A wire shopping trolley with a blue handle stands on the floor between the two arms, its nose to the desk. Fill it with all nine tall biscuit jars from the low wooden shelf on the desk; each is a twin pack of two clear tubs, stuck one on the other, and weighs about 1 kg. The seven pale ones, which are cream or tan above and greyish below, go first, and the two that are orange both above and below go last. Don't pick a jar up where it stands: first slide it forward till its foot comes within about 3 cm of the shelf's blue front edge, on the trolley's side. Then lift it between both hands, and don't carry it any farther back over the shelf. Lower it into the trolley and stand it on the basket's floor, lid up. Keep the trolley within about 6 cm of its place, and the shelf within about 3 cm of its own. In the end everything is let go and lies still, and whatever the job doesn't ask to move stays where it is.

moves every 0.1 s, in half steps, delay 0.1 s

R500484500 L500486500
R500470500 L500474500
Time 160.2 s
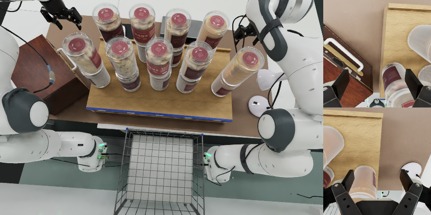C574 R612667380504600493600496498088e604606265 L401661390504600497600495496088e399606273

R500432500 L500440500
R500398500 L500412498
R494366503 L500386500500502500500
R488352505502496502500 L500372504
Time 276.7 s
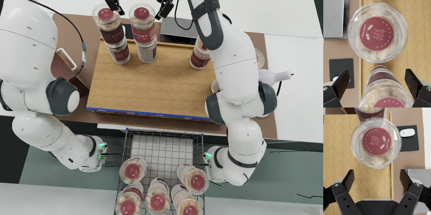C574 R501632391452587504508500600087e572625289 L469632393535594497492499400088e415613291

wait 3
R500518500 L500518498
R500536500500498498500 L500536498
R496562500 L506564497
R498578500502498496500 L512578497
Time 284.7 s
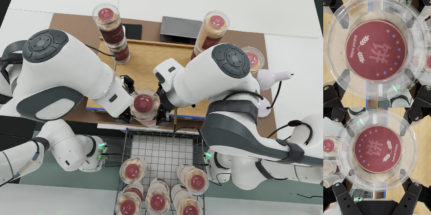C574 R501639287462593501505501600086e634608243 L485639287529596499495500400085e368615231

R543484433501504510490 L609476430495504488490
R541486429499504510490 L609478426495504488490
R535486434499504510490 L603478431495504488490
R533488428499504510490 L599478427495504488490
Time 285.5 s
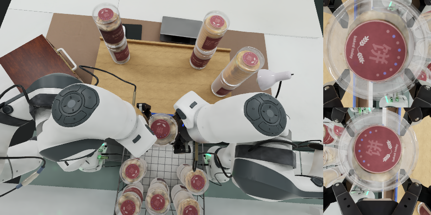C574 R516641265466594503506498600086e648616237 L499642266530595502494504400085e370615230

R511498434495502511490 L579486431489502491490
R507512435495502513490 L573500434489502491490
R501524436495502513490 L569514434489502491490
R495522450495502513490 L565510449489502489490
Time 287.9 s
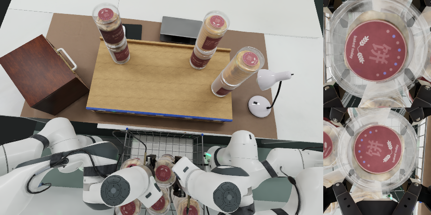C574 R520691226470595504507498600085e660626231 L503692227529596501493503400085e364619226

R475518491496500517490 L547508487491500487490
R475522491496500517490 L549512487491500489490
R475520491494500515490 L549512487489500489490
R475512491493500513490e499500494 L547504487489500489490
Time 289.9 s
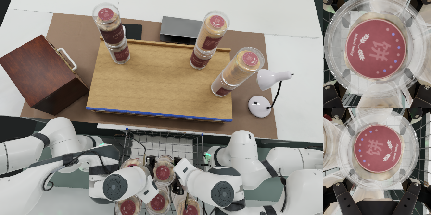C574 R520705225465594505507498600085e661627231 L503706226533594501493503400084e365618227

R504500496493500507490 L512492497490500499490e509498493
R504500496493500507490 L514492497490500499490e509498493
R504500496493500507490 L514492497490500499490
R504500496493500507490 L514492497492500499490
R504500496493500507490 L514492497492500499490
R504500496493500507490 L514492497492500499490
R504500496493500507490 L514492497492500499490
R516502496493500507514 L494492499492500499514
R530502497493500507500 L476492501492500499500
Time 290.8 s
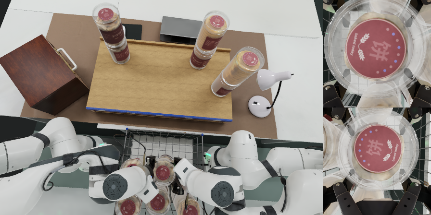C574 R520705225465594505507498600085e661628231 L503706226534594500493503400084e365618227

R540492496493500507500 L464484502492500499500
R550484497495498507500 L456474503494502499500
R550464501497500506500 L458448500494502501500
R547446503496500504500 L464426498494502501500
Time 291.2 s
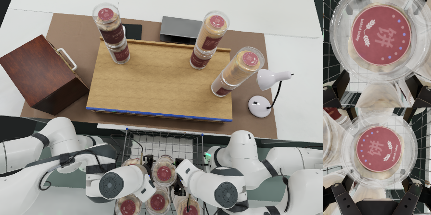C574 R522703223464593504506499600087e664631231 L500706226534594500495502400088e361620227

R535422510496500504500 L472400501494502501500
R526400515e536556480 L478382504
R507394550498500504500e515530468 L472378535498504504500
R491398587500500504500 L463382568501506506500
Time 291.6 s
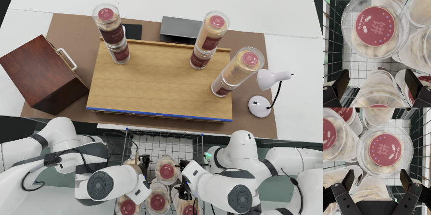C574 R525692222462592502507501600087e669637231 L497694227536593498496500400088e354625226

R480410619502500504500 L454390597501506506500
R478418629502500502500 L452396612501506506500
R475424625502500500500 L448398616501504508500
R472426620502498498500 L446398616503504508500
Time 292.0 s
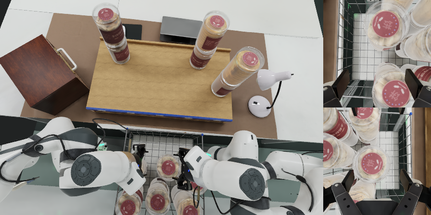C574 R520676237456589503508500600087e667636225 L492679239535594497495499400088e350628227

R468428618500498498500 L446396614503504508500
R465428620500496496500 L446396614503506508500
R463428623500496496500 L444396617503506508500
R461428623500496498500e425426516 L444396617501506508500
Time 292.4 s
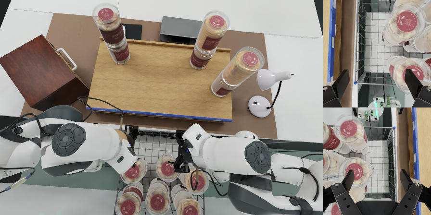C574 R515662253452587504508500600087e661629224 L486666256534594498495500400088e349628227

R461428625e423428518 L444396619501504508500
R461428627502498498500 L446396618501504508500
R461428629502498498500 L449398622499506510500
R462430631502498498500 L451402626499506512500
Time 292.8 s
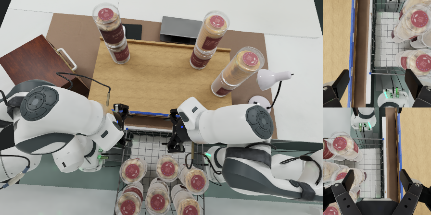C574 R508648269448586504508501600087e651620227 L478651272534594499496501400088e351627228

R467444620502498498500 L456416619499506512500
R472458612 L461428611497506512500
R475468603502496496500 L465440602497506512500
R488484576501496494500 L472456577499506512500
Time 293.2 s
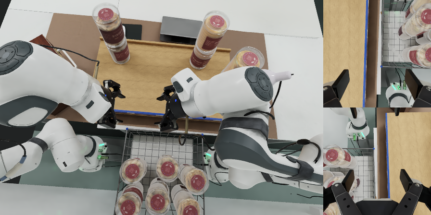C574 R501637285445584504509500600087e642613232 L472640287533594499495501400088e354623231

R488488576502496496500 L468460578499506512500
R488488578 L462462582499504512500
R483486588500496498500 L454458595499504510500
R489492572 L460464579499504510500
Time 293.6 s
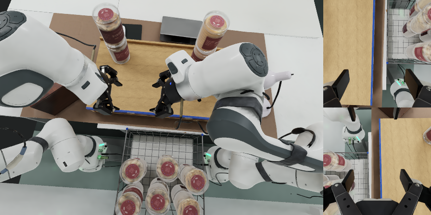C574 R497633296444583506509499600087e635609235 L469636297532595499495501400088e358619234

R482496574498496498500 L459468583499506510500
R476498575498494500500 L457472587499506510500
R471496584496494502500 L452472600499504510500
R477498567496494502500 L459476583499504510500
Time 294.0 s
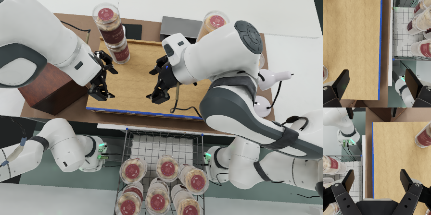C574 R494630307444582507510498600087e629607239 L465633307531595499495501400088e361617237

R473502571496494502500 L457480585497504510500
R470504576496494504500 L453482587499504510500
R467504586496494504500 L448484598499504510500
R475506569496496502500 L452484581499504510500
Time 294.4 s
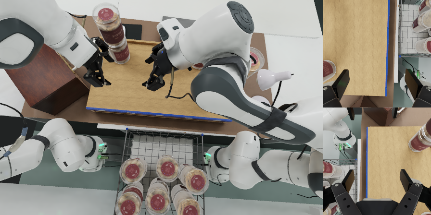C574 R490629318442581507509498600087e622605244 L462631318530595499495501400088e364614241

R474508573496496502500 L451486584497506510500
R470510578496496504500 L449488588499506510500
R467510588497494506500 L444490598499504512500
R476510573498496504500 L452490581499504510500e554476531
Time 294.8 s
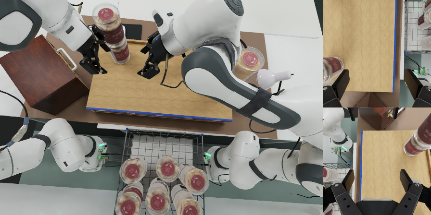C574 R485629328440580506509499600087e614603248 L457631329529596499494501400088e367612245

R474510577498496504500 L451490584497504510500
R470508580498496504500 L449490588497504510500
R467508590499496506500 L444490596497504510500
R476510575 L450490580497504510500
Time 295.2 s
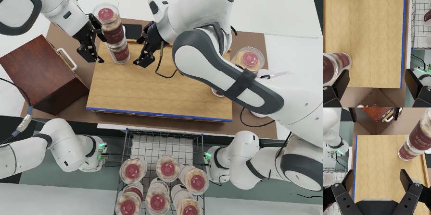C574 R481629339438578506509499600087e605603252 L453631340528596500495501400088e372609249

R474512577 L448490582497504510500
R472510579498496502500 L447490586499504510500
R471508590498494504500 L442490597499504510500
R482508574 L448490578497504510500
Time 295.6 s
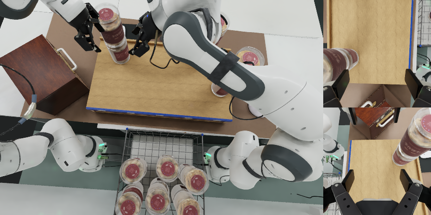C574 R475630350435576506509500600087e595604256 L449632352527596500495501400088e377607254

R482510580500496502500 L446490580497504510500
R479508585 L448490582497504508500
R478508595500496502500 L445488592497504508500
R486508580 L453488573497504506500
